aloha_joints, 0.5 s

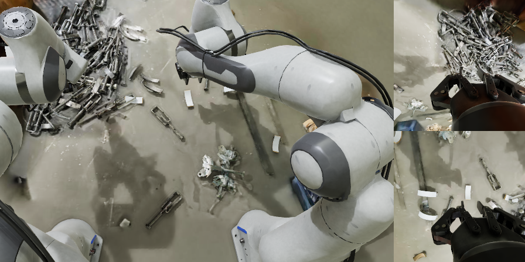R joints 10 24 13 -111 -3 122 13, 511 -78 100, -23 -2 -97, -18 98 2, 44. L joints -33 -7 33 -145 -3 144 79, 480 294 160, 10 -9 -99, 97 23 8, 52. Camera 120 109 1047, 22 -20 -96, -4 -98 19
[-0.575, -0.115, 0.583, -2.525, -0.061, 2.516, 1.376, 0.59, 0.175, 0.419, 0.229, -1.942, -0.051, 2.128, 0.221, 0.50]

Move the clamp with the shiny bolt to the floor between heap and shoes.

[-0.596, 0.236, 0.542, -2.300, -0.228, 2.487, 1.788, 0.48, 0.194, 0.539, 0.220, -1.872, -0.079, 2.142, 0.254, 0.50]
